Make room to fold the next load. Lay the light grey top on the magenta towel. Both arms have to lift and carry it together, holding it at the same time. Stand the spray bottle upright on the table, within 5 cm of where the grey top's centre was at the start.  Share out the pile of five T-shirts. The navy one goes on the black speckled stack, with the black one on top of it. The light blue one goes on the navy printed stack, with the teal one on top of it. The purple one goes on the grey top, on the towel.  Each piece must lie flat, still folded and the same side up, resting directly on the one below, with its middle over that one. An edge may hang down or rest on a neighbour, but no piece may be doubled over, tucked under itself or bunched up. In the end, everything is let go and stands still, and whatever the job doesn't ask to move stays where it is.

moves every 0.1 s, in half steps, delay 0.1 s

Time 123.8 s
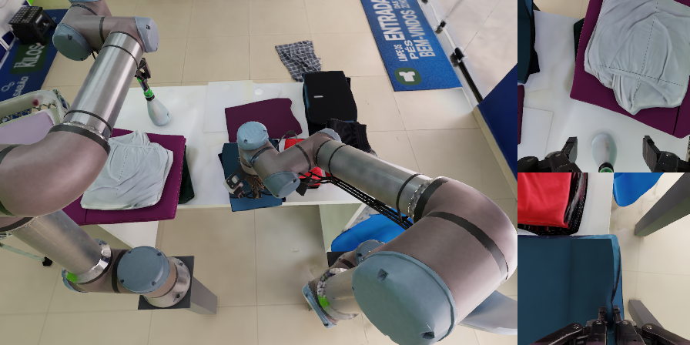C561 R492729355500600500510500401009 L392677427500600500402500479074

R503582470
R502570476
R501548486500500500516
R500528492500500500516
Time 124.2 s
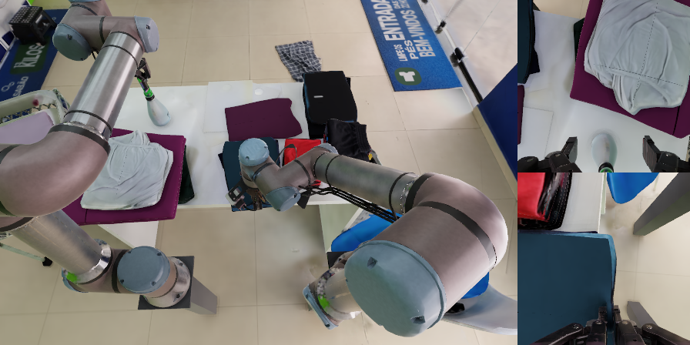C561 R492738352500600500510500401009 L392677427500600500402500479074

R499514496500500500516
R499504498500500500516
R500500500500500500509
hold
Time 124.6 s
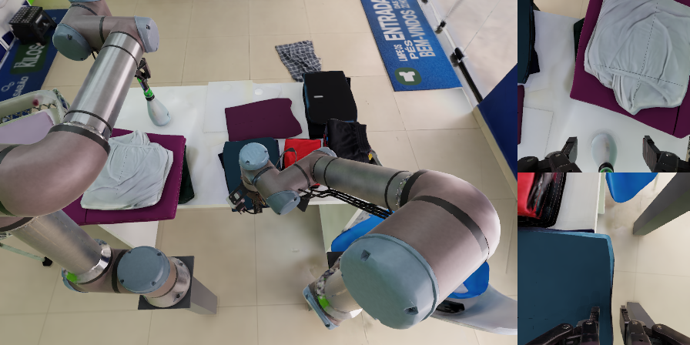C561 R492739351500600500510500401025 L392677427500600500402500479074

hold
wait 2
R500486500 L511504505
R500474500 L525510508
R501442502500500500511 L557526519
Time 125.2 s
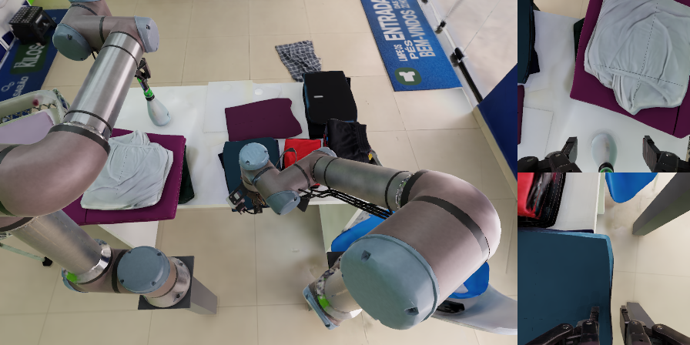C561 R492738351500600500510500401026 L393678427500600500402500479074

R505412505500500500511 L588542528
R519382513500500500514 L627562538
R534358519500500500514 L655574547
R555348526500504500506 L676584553
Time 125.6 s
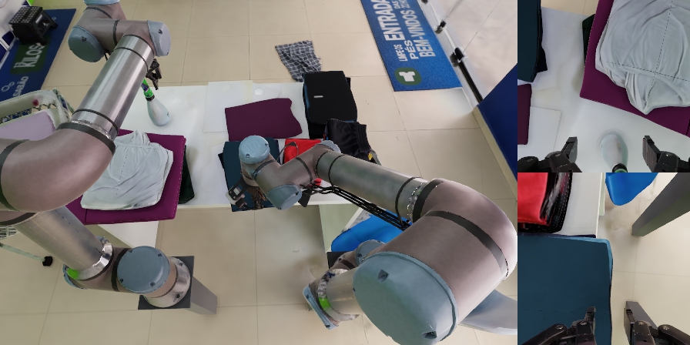C561 R493728352500600500510500401037 L404683431500600500402500479074

R570342532500510500505 L690590556
R585352532500524500508 L690596556
R594362530502538500508 L689600554
R601378525502556500516 L679606551
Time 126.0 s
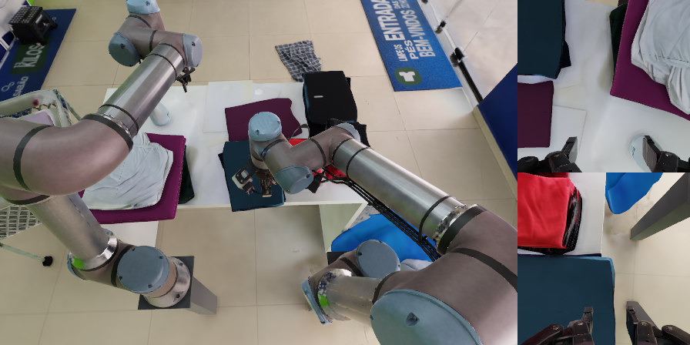C561 R503708356500600500502500400044 L429695439500600500402500479074

R606390523502572500515 L670612547
R609402519500584500520 L654622543
R611408518500592500519 L643630540
R612412516500596500520 L625634536
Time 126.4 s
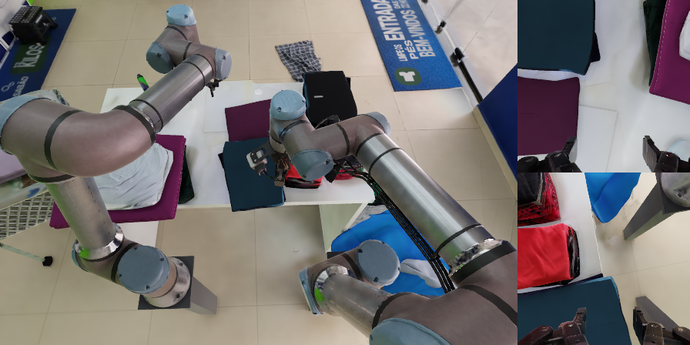C561 R516695359500600500470500405061 L448708444500600500402500479074

R612414516500598500519 L612634530
R608418513500596500519 L589614524
R606420514500594500518 L570592518
R588434512500578500513 L545562511
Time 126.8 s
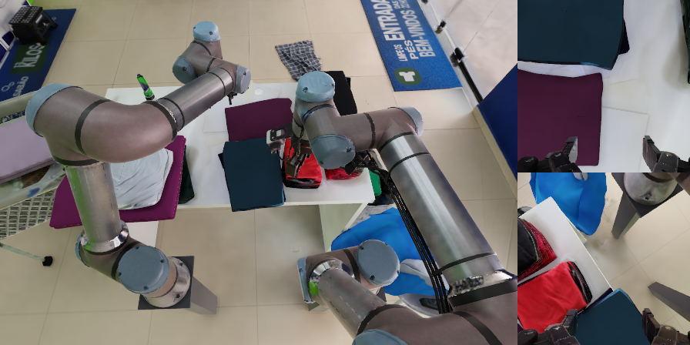C561 R528686360500600500438500421076 L458721447500600500402500479074

R570446509500562500512 L527538507
R546464505500542500505 L514522501
R528478503500524500500 L508512500
R514488501500514500500 L504508499
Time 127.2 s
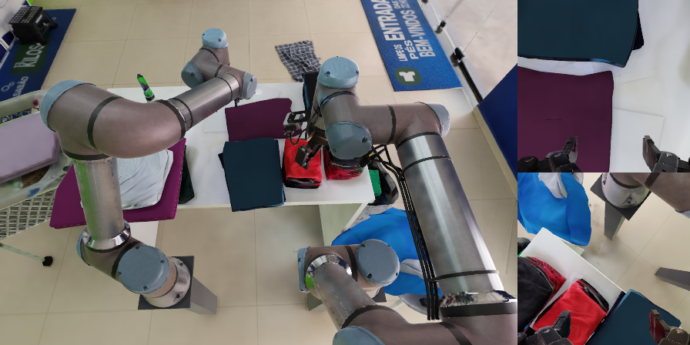C561 R536680361500600500421500439087 L462725448500600500402500479074

R508494502500506500500 L502506499
R504498501 L502504500
hold
hold
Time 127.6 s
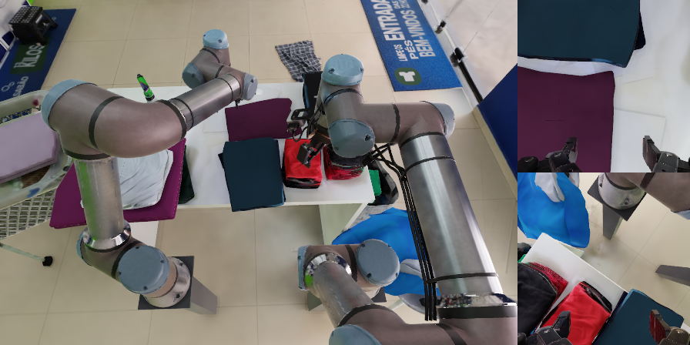C561 R537680361500600500420500441087 L462726448500600499402500479074

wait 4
L500508502
L498518501502502500500
L497544503502504500500
L495570505500506500500
L495594505500508502500
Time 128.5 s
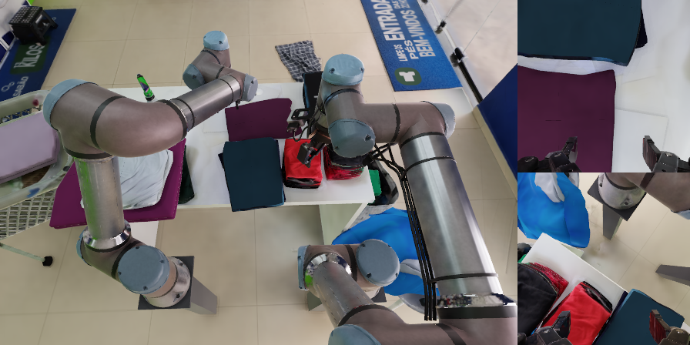C561 R537680361500600500420500441087 L462729449500600500402500480074

L495608505500508502500
L493604502
L496596501
L496576499500502500460
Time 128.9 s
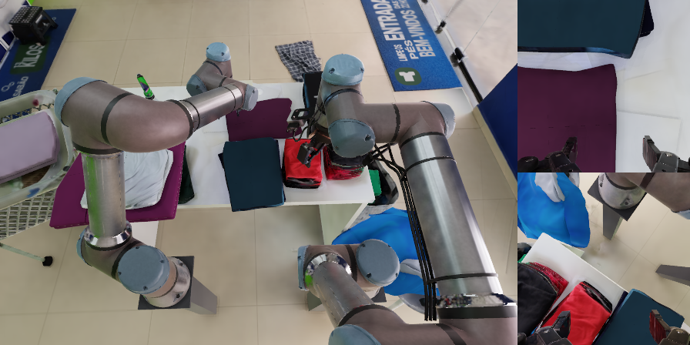C561 R537680361500600500420500440087 L462742449500600500401500483074

L496560499500500500460
L496540499500500500460
L496526499
L496516499500500500460
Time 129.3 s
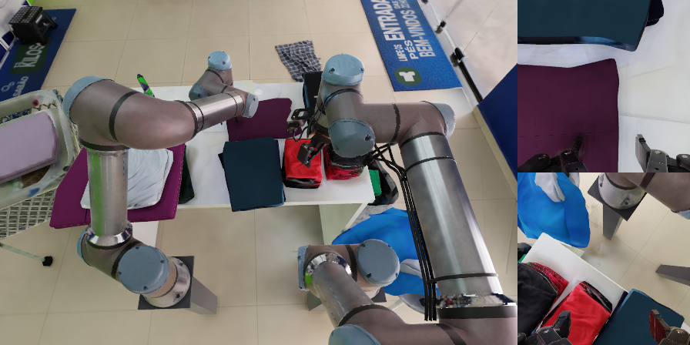C561 R537680361500600500420500440087 L462747449500600500401500483044

L497510497500500500460
L497506497500500500466
L499504498500500500466
L499502498500500500478
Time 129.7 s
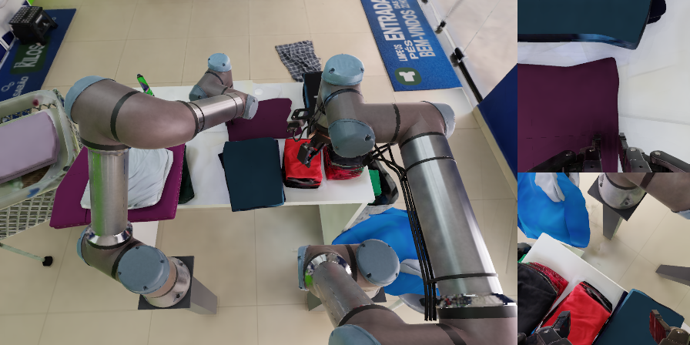C561 R537680361500600500420500440087 L461748449500600500401500483009

L500500500500500500491
L500500500500500500491
L500498500500500500491
hold
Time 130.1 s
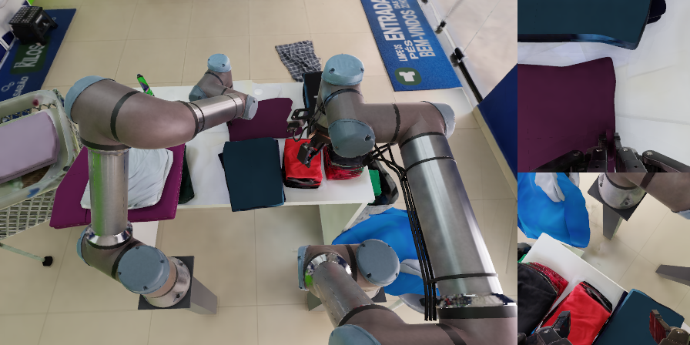C561 R537680361500600500420500440087 L461749449500600500401500483009

L506486501
L510474502
L524442504
L537410507
L557380512
L569360513
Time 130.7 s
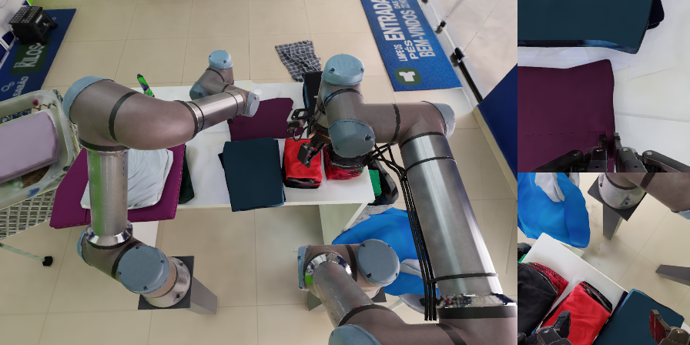C561 R537680361500600500420500440087 L465740450500600500401500483009

L588340518
L602328520
L612318520
L620312522
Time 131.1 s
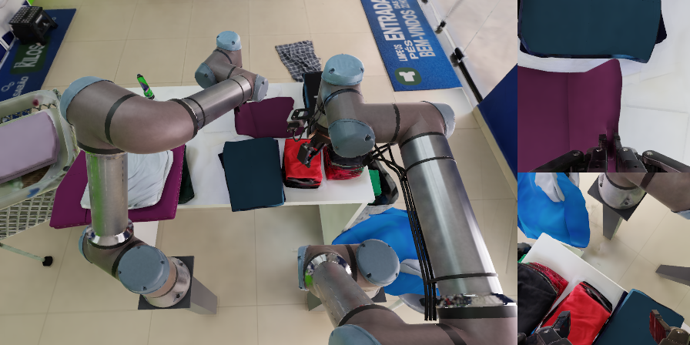C561 R537680361500600500420500440087 L476721452500600500401499483009

L619306520
L617302519
L607300517
L600300513
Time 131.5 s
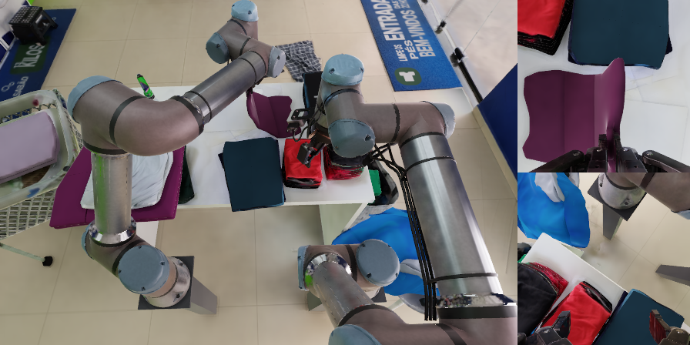C561 R537680361500600500420500440087 L488701454500600500401500483009

L574298502
L550298490500502500491
L510304468
L476310449500506500491
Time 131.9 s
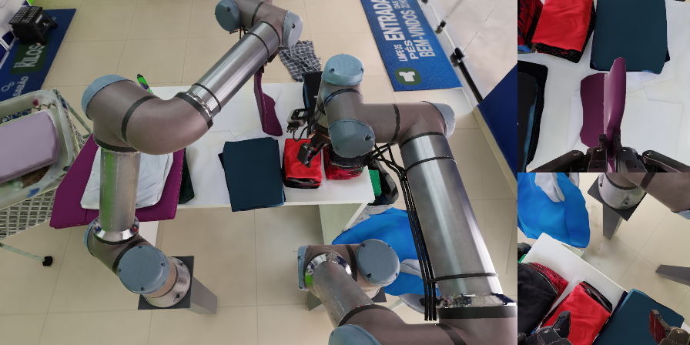C561 R537680361500600500420500440087 L496677454500600500401500483009

L443326424500506500491
L419334405500508498491
L397356385500510498491
L384378372500510498491
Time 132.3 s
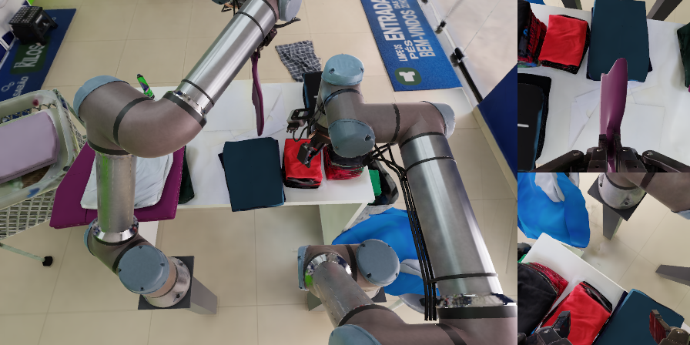C561 R537680361500600500420500440087 L488655444500600499401500487009

L373402357500510500491
L365418348502510500491
L361428341502510500491
L357436338502510500491
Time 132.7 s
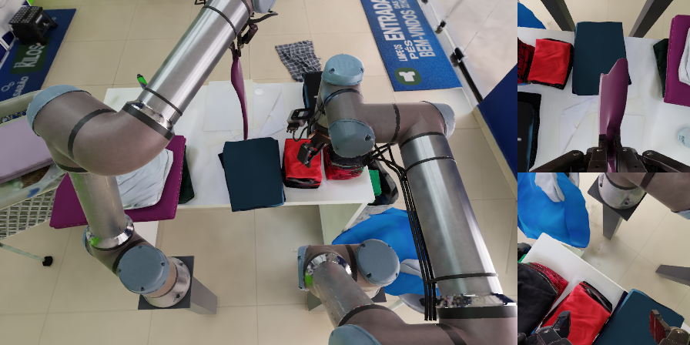C561 R537680361500600500420500440087 L472645426500600499400500491009

L356438336500510500491
L356440336500510500491
L356442336500510500491
L356442336500510498491
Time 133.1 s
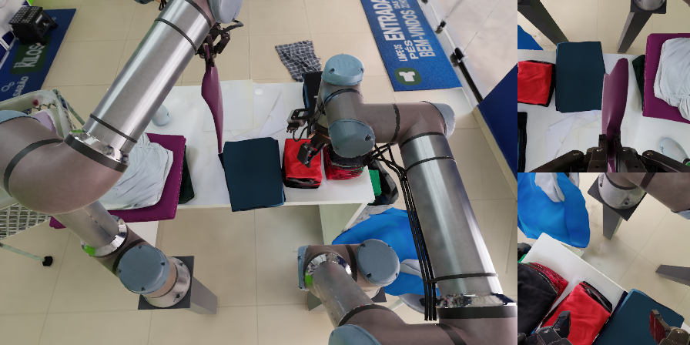C561 R537680361500600500420500440087 L457638409499600499400499494009

L358448342500510498491
L361454349502510499491
L364478375502508500491
L366502400502506500491
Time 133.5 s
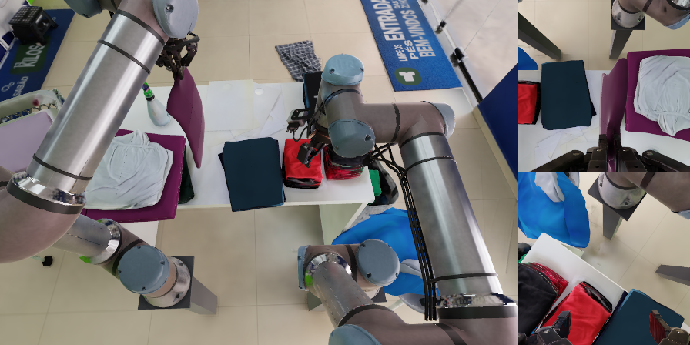C561 R537680361500600500420500440087 L440632391500600500400500499009

L368532434
L370558459
L365574478
L358586489
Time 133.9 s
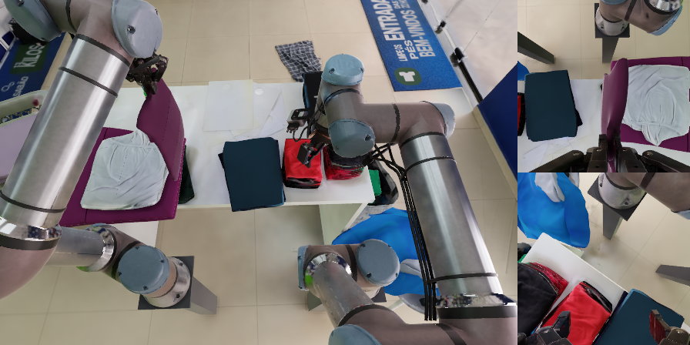C561 R537680361500600500420500440087 L425637383500600500400500500009

L349596495
L342602497
L334610497
L329616498
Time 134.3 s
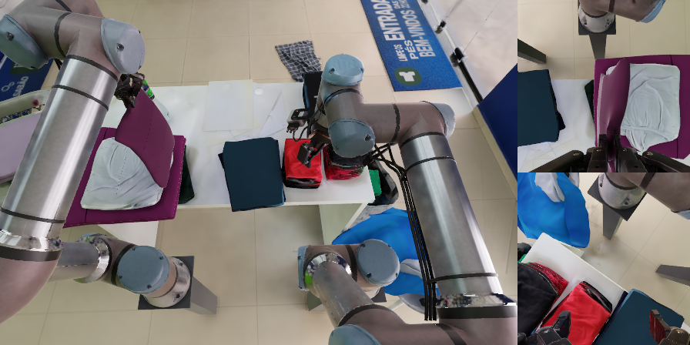C561 R537680361500600500420500440087 L404651383500600500400500500009

L327618498
L327620498
L329620498
L329616498
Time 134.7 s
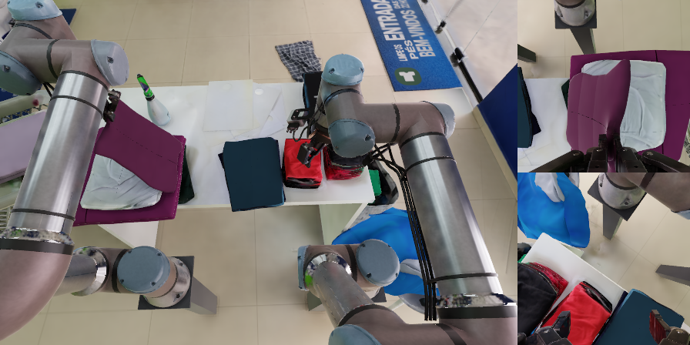C561 R537680361500600500420500440087 L386663383500600500400500500009

L336612498
L339610499
L350604499
L358602499
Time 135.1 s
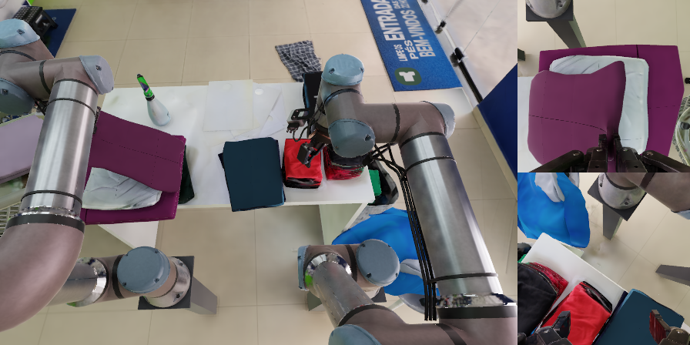C561 R537680361500600500420500440087 L366677383500600500400500500009

L369598498
L379596498
L393596500
L403598500
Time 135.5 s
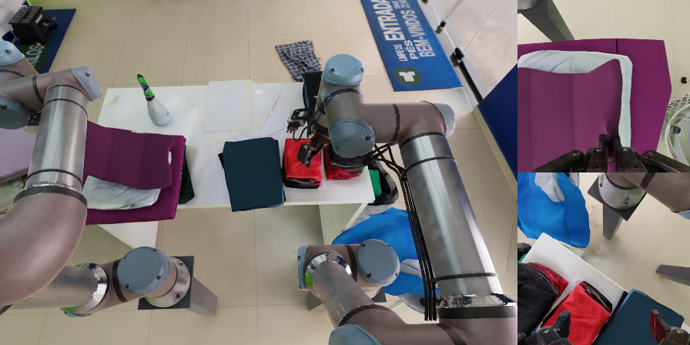C561 R537680361500600500420500440087 L351689383500600500400500500009

L419598500
L432598499
L447598499
L457598499
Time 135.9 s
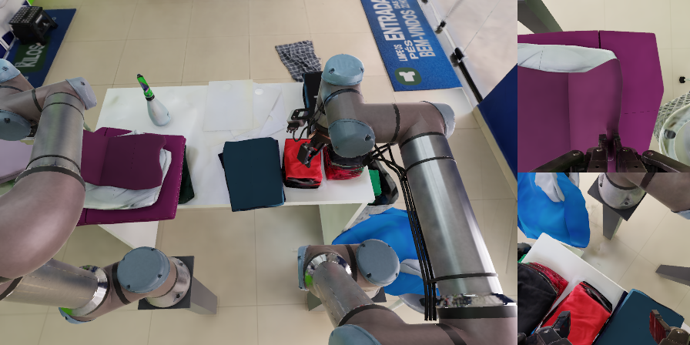C561 R537680361500600500420500440087 L342700383500600500400500500009

L469586500
L475576500
L484552500500500500517
L490532499500500500517
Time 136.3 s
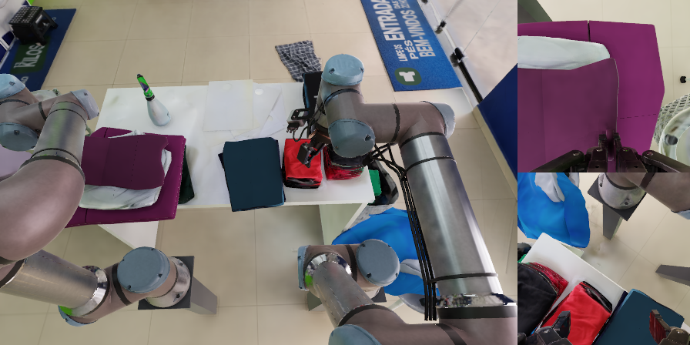C561 R537680361500600500420500440087 L338711383500600500400500500009

L494516500500500500517
L498506501500500500517
L498502501500500500508
hold
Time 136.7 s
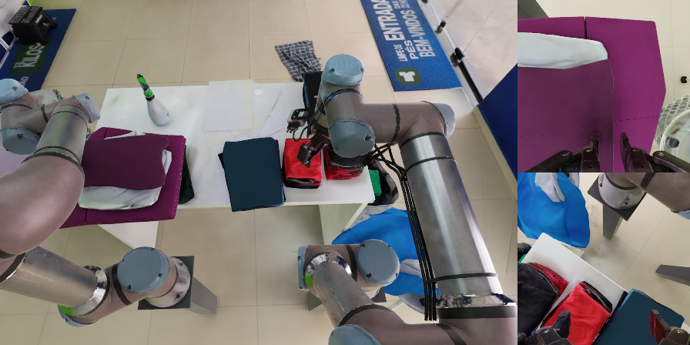C561 R537680361500600500420500440087 L337713383500600500400500500026

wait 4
L502486500
L502474500
L504442499500500500518
L506412500500500500518
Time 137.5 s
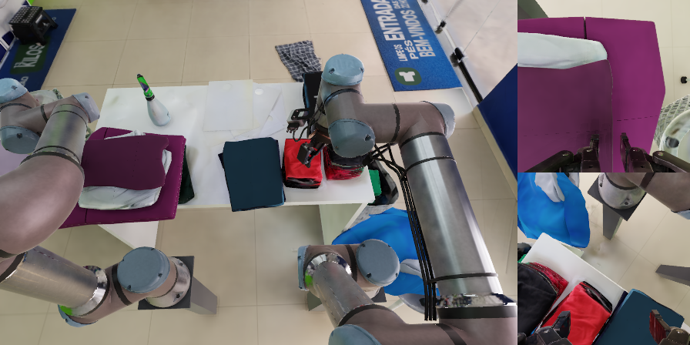C561 R537680361500600500420500440087 L337711383500600500400500500026

L513382497500500500538
L519362497500500500538
L526354496500500500540
L528352495500500500537
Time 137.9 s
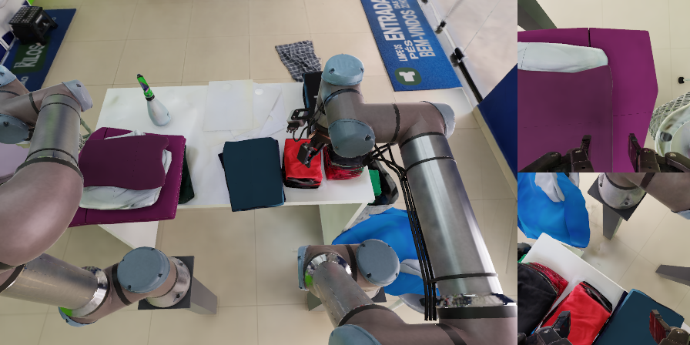C561 R537680361500600500420500440087 L339697383500600500400500500057

L526374494500500500530
L522398495500500500524
L516432496500500500511
L511458497500500500507
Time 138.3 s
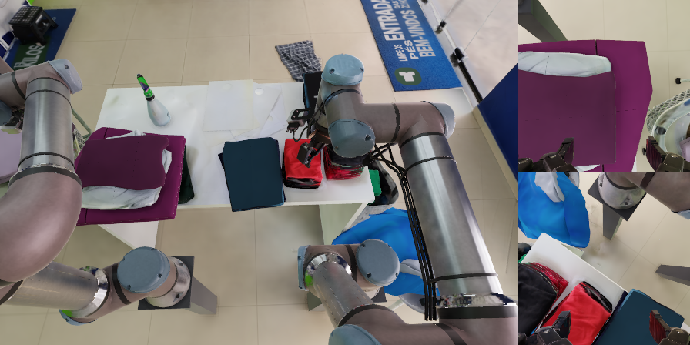C561 R537680361500600500420500440087 L341683382500600500400500500086

L507478498
L504488499
L502494499
hold
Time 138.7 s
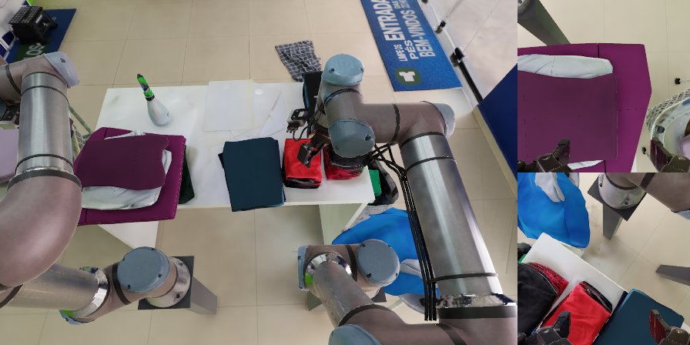C561 R537680361500600500420500440087 L342680382500600499400500500087

hold
L500504502
L500504502
L500504502
L500504500
L500506500
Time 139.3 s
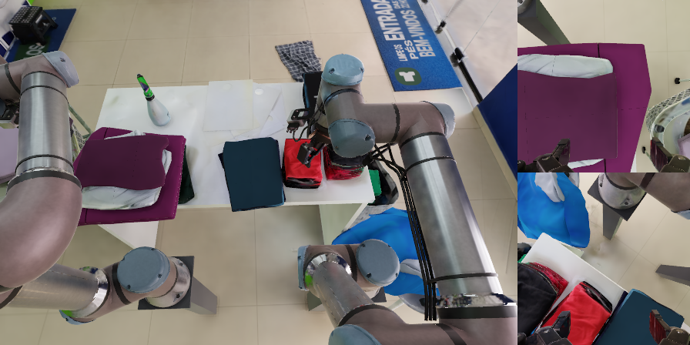C561 R537680361500600500420500440087 L342679382500600500400500500087

L500504500
hold
hold
hold
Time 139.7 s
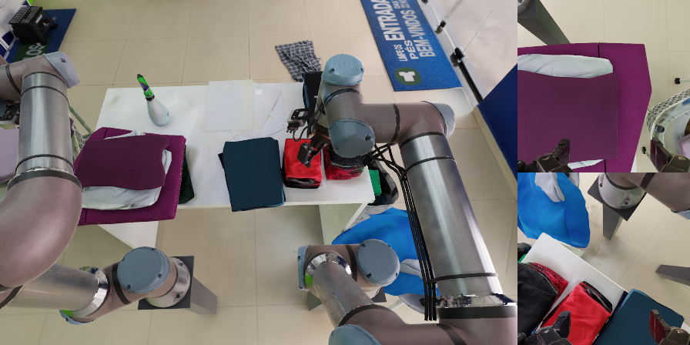C561 R537680361500600500420500440087 L342680382500600500400500500087

hold
hold
hold
hold
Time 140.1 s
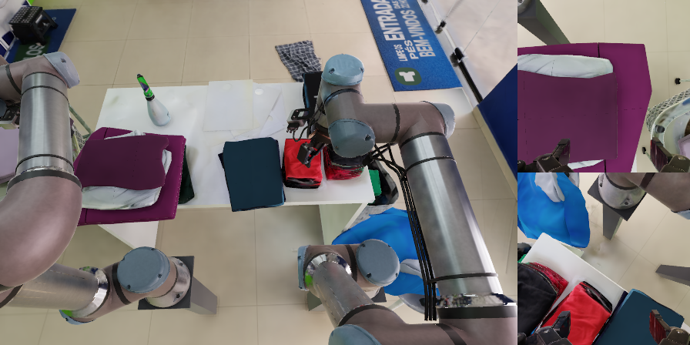C561 R537680361500600500420500440087 L342680382500600500400500500087

hold
hold
hold
hold
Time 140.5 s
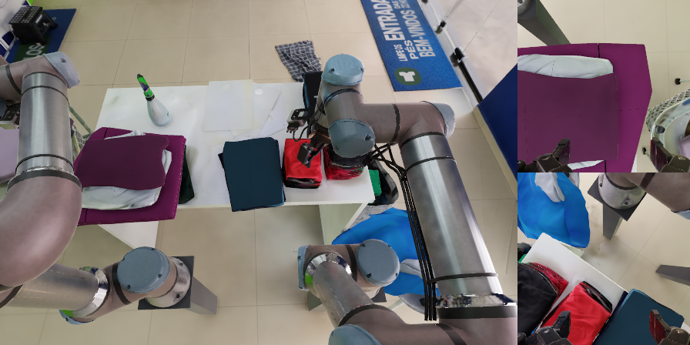C561 R537680361500600500420500440087 L342680382500600499400500500087

hold
hold
hold
hold
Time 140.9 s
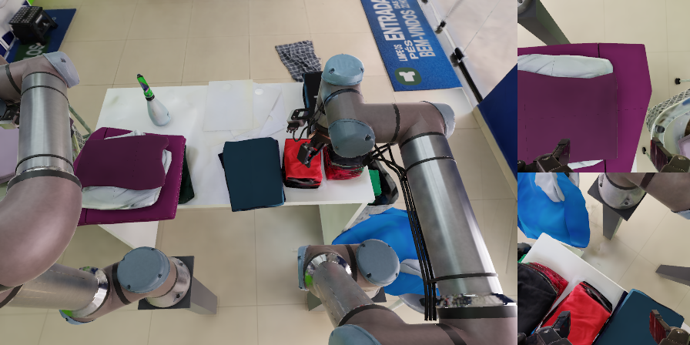C561 R537680361500600500420500440087 L342680382500600499400500500087

done
